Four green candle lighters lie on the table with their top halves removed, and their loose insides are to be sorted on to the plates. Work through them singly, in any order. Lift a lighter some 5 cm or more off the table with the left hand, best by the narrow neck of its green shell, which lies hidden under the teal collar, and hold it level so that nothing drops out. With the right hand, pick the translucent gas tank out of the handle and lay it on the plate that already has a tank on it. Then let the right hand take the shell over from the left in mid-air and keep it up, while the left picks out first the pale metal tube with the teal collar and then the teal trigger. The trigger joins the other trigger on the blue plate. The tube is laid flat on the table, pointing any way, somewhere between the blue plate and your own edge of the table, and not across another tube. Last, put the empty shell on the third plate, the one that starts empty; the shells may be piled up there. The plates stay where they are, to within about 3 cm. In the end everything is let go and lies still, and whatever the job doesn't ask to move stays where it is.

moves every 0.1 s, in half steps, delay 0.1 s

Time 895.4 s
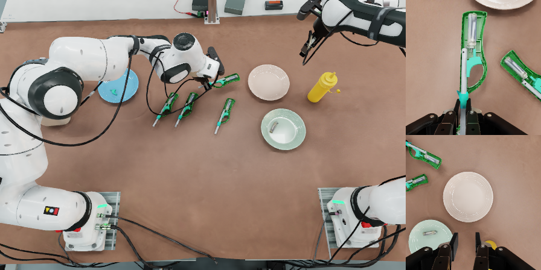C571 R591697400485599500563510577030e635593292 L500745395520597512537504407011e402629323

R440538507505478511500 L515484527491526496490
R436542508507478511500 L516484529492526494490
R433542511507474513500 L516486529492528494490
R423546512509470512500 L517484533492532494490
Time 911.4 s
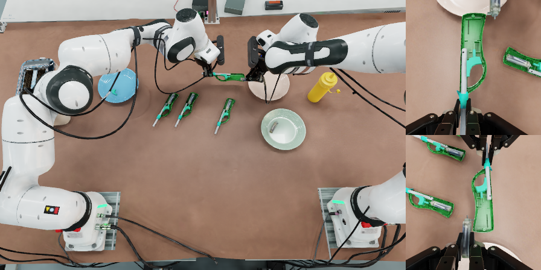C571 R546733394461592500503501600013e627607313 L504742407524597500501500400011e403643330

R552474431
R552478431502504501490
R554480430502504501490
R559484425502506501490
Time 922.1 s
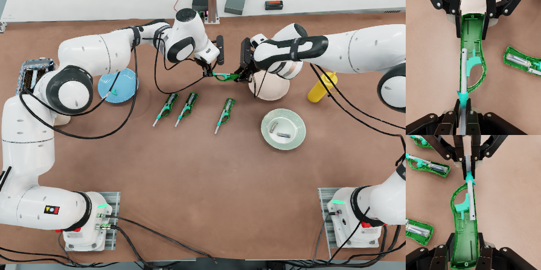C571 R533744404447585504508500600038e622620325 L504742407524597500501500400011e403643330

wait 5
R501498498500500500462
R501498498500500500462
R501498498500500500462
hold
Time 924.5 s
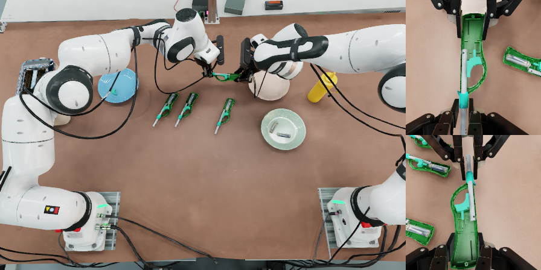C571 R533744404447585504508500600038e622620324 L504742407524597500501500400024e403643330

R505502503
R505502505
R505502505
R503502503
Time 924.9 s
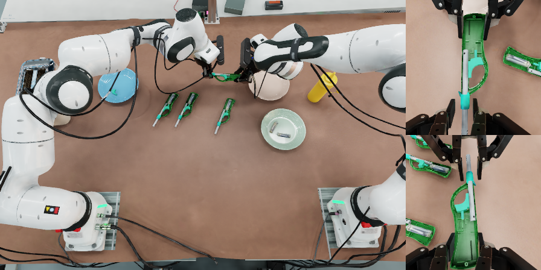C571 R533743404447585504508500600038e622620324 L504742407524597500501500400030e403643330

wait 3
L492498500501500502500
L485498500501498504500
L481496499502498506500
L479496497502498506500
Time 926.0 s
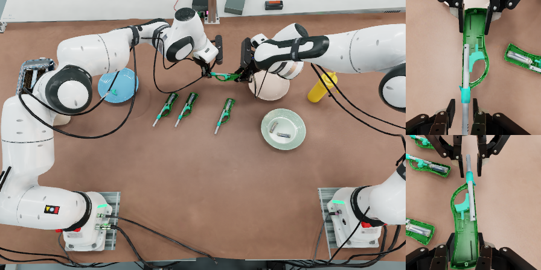C571 R533743404447585504508500600038e622620324 L502742408523597500502499400030e402643330

L478490493502498508500
L480492493502498508500
L481494490502498508500
L481494490502498508500
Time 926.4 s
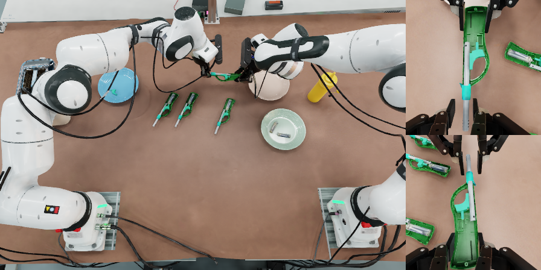C571 R533744404447585504508500600038e622620324 L501742408522597500501499400030e402642330

L483494490502498508500
L485492491502498506500
L488492493
L493496496
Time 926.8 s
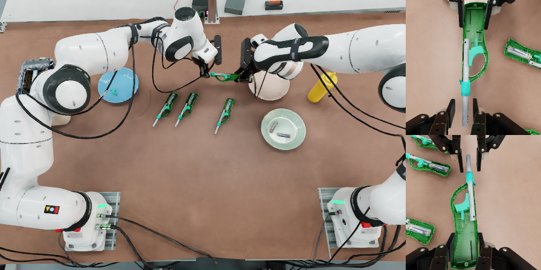C571 R533744404447585504508500600038e622620324 L500741407520598500502500400030e402641330

hold
hold
L504504501
L505502503
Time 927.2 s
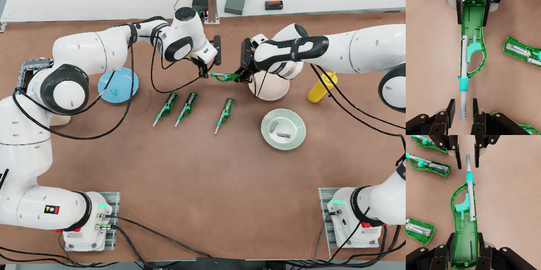C571 R533744404447585504508500600038e622620324 L498741406518598501502501400030e402639329

L505502503
L507502502
L507502502
L507502502
L507502502
L507502502
L507502502
L507502502
L507502502
L507500502
L507498502
L504498501
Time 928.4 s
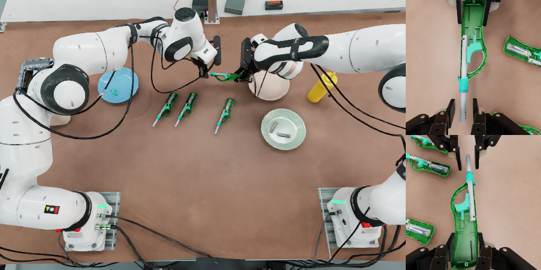C571 R533743404447585504508500600038e622620324 L499741407519598501502500400030e402639329

hold
hold
hold
hold
L499500498498500501479
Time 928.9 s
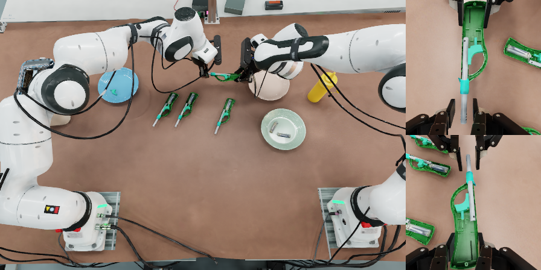C571 R533744404447585504508500600038e622620324 L499741407519598501503500400030e402640329

L499500498498500501479
L499500498498500501479
L499500498498500501494
hold
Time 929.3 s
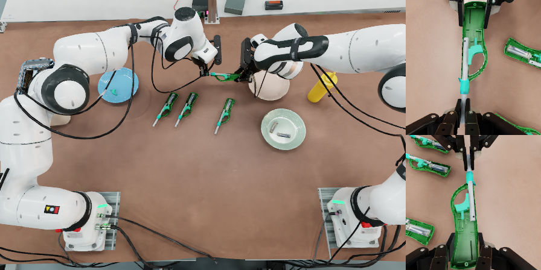C571 R533744404447585504508500600038e622620324 L499741407520598501503500400009e402640329

hold
hold
hold
hold
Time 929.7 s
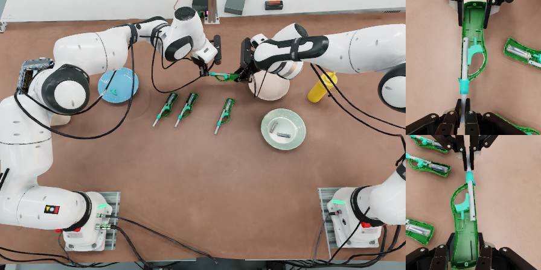C571 R533744404447585504508500600038e622620324 L499741407519598500503500400009e402640329

hold
hold
L500500500500500500491
L500500500502500499491
L500500500502500499491
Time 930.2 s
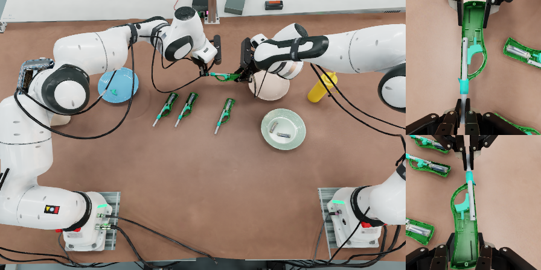C571 R533744404447585504508500600038e622620324 L499741407519598500503499400009e402640329

hold
hold
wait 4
L496492499
L489482499
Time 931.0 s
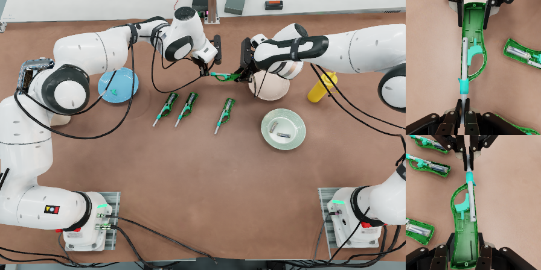C571 R533744404447585504508500600038e622620324 L500741407520598500503500400008e402640329

L470470495
L452458492
L425452482
L404452473
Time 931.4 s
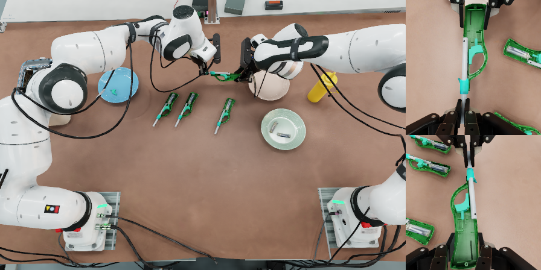C571 R533744404447585504508500600038e622620324 L497738407521598501503500400008e399637329

L411462469
L406470463
L404476457
L401478453
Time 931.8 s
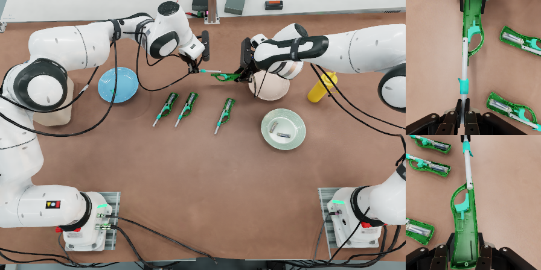C571 R533744404447585504508500600038e622620324 L487734406521598501503500400008e391630326

L393480454499506502492
L388480453499510502492
L388480453501514502492
L415484460501510502492
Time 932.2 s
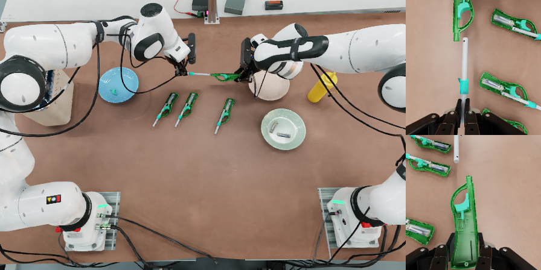C571 R533744404447585504508500600038e622620324 L471732401521598499499500400008e381622322

L417486460501512502492
L415488458500512500492
L408488456500514500492
L423488464500510500492
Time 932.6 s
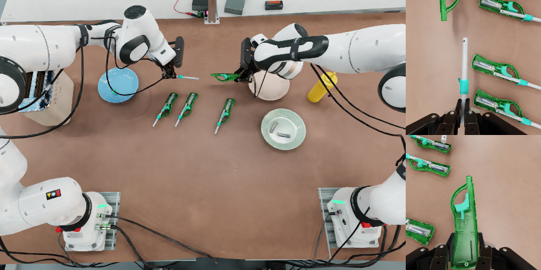C571 R533744404447585504508500600038e622620324 L461732397522598497492499400008e374617318

L416490464501512502492
L416492462502512501492
L408492458502514501492
L425492466502510501492
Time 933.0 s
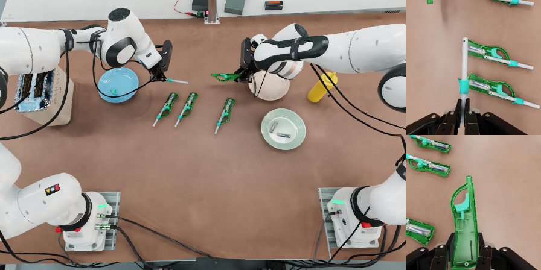C571 R533744404447585504508500600038e622620324 L451732393523597496487499401008e368614314

L418494463501512502492
L416496464501512502492
L407498460502514499492
L425496468502510501492
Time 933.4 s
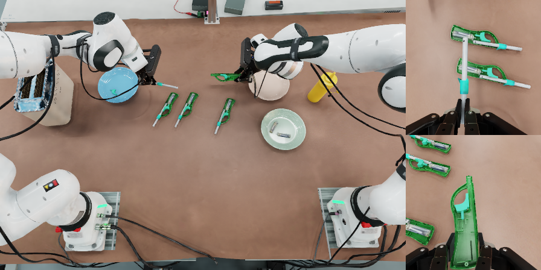C571 R533744404447585504508500600038e622620324 L440733389524597494480499402008e362611310

L421498467502510501492
L418500463501512502492
L411502461501516502492
L427500467503512503492
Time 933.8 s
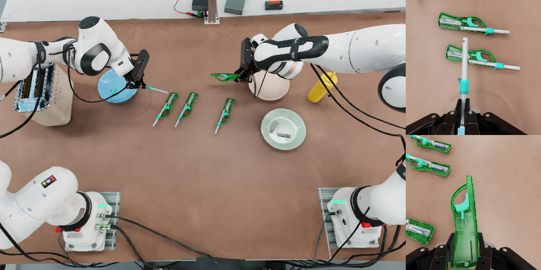C571 R533744404447585504508500600038e622620324 L429734386525597492474499403008e356609305

L423502466501512504492
L421506465501512502492
L412508463501514502492
L428506469501510504492
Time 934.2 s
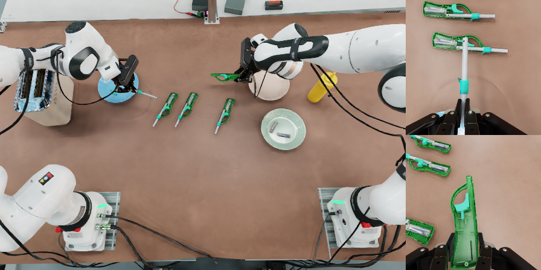C571 R533744404447585504508500600038e622620324 L416736381525596490467499406008e350608300

L425510468501512504492
L423512466501514504492
L414518464503516503492
L428512471503512503492
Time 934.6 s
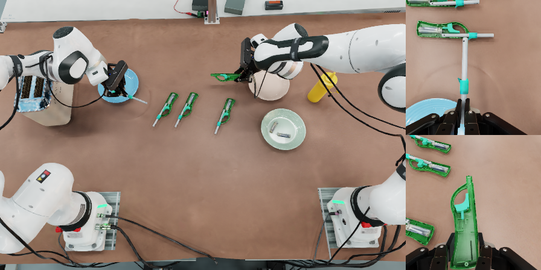C571 R533744404447585504508500600038e622620324 L407739378526596489462499407008e346608297

L425520472503512503492
L425526472503514505492
L418534470503516505492
L416550470503514503492
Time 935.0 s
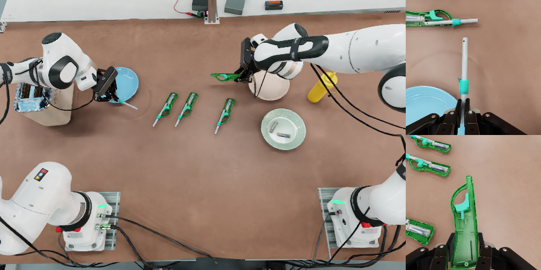C571 R533744404447585504508500600038e622620324 L397742374526596487457500410008e342608294

L418560472503512503492
L439554479502510501492
L459556484502506499492
L470560489
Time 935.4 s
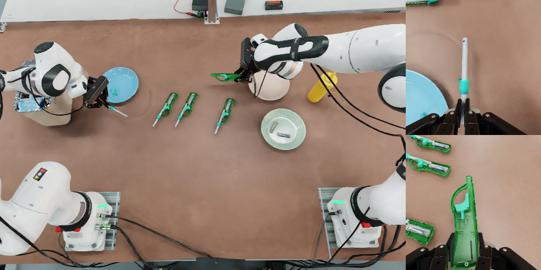C571 R533744404447585504508500600038e622620324 L385750370524596486452499412008e339610293

L482556494
L491554498
L501536502
L502522506
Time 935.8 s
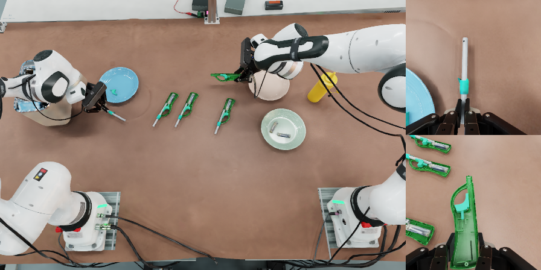C571 R533744404447585504508500600038e622620324 L382757368526596487452500412008e336613294

L500510508501504504514
L496504509501504504511
L494504510502502506511
L492504510
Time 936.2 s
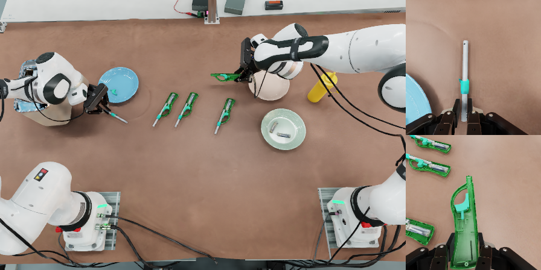C571 R533744404447585504508500600038e622620324 L383758367526596486452501412018e335615295

L494504508
L497502505
L499502502
hold
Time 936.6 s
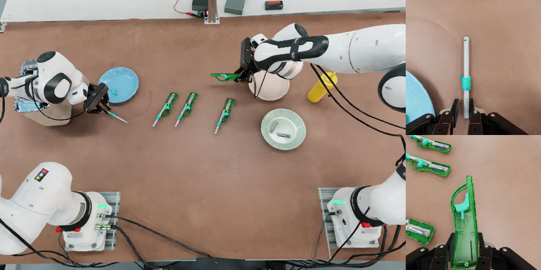C571 R533744404447585504508500600038e622620324 L382759369524596487451501413019e336615296

hold
hold
hold
hold
